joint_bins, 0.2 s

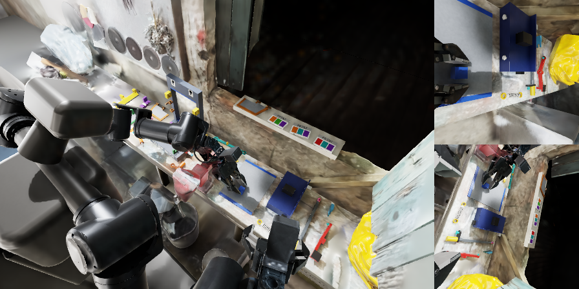R joints 25 -24 -65 -155 6 77 88, 259 -442 234, 78 27 -57, 35 -93 4, 107. L joints -50 3 -69 -84 31 48 -25, 403 -242 32, 4 -76 -65, -100 -7 1, 34. Camera 12 -461 824, 48 41 -77, 65 -76 0

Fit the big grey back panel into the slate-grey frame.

128 128 128 128 128 128 128 255 128 127 127 131 127 127 128 81
